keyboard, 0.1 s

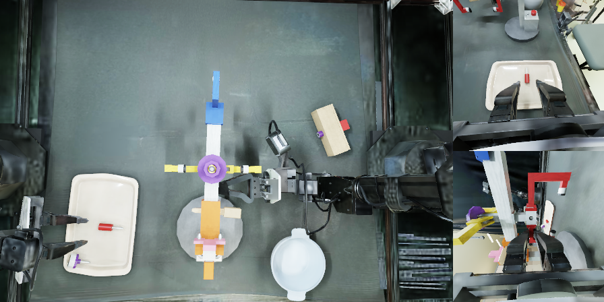R 11 577 -33, -100 -1 3, -1 100 -1, 9. L -270 637 -127, 76 65 -6, -7 -1 -100, 35. Camera 699, 5 100 7, 100 -5 0

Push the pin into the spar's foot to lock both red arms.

R> r1 x9 L> f1
